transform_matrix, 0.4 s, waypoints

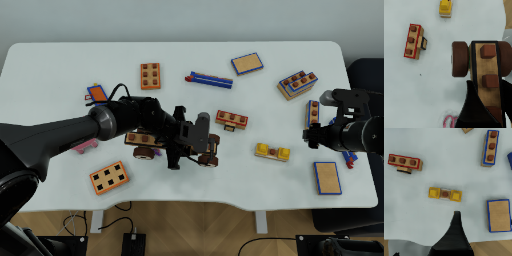R 257 -304 210, 34 5 -94, -6 -100 -7, 62. L 249 -2 176, 4 -49 -87, -99 10 -9, 31. Camera -3 6 854, 40 -1 -92, 0 -100 1
right matrix: 0.938 -0.062 0.342 0.257 -0.083 -0.995 0.047 -0.304 0.338 -0.072 -0.938 0.210; gripper: 0.062
left matrix: -0.130 -0.991 0.036 0.249 -0.869 0.096 -0.486 -0.002 0.478 -0.094 -0.873 0.176; gripper: 0.031

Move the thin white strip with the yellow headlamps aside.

right matrix: 0.941 0.001 0.340 0.255 0.000 -1.000 0.004 -0.319 0.340 -0.004 -0.941 0.201; gripper: 0.063
left matrix: 0.074 -0.997 -0.010 0.250 -0.846 -0.057 -0.529 -0.048 0.527 0.048 -0.848 0.125; gripper: 0.000
